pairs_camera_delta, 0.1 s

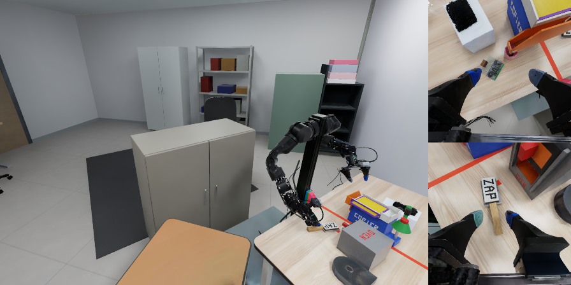R 534 410 1052, 76 61 24, -3 39 -92, 43. L 883 234 1236, 10 95 -30, -99 6 -12, 94. Camera 843, 0 -92 -39

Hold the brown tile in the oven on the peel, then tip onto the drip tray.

R: position x=-5 y=+7 z=-1 rotation rx=+0.1 ry=-6.4 rz=-1.9 grip=+1 | L: position x=+0 y=+0 z=+0 rotation rx=+0.1 ry=+0.0 rz=+0.0 grip=+1
